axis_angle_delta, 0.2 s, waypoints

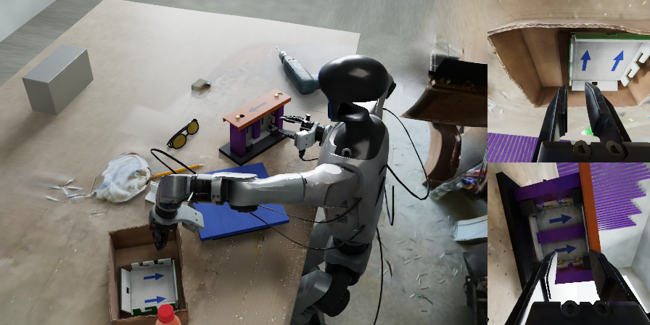R 241 -253 104, 100 -2 -4, 4 -20 98, 37. L 363 290 104, 22 14 -96, -54 84 0, 18. Camera -112 938 1047, 28 -70 -66, -93 -38 0

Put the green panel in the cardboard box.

right position: 0.0 0.0 0.0; gripper: 3.8
left position: 0.0 -0.2 0.4; rotation: -0.97 0.24 -0.09 0.5; gripper: 1.8
